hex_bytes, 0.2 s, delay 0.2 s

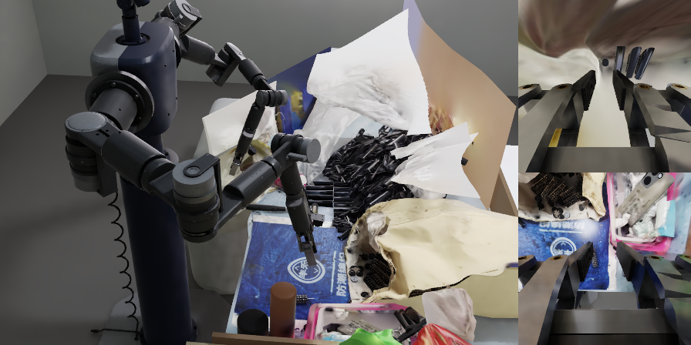R 135 1052 1165, 25 97 -3, -10 0 -99, 36. L -97 1288 1905, -32 94 9, -12 5 -99, 26. Camera 1273, 0 56 83, 100 0 0

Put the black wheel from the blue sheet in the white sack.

8008008008008008007C87F87D95EB80B7D27FBA2E
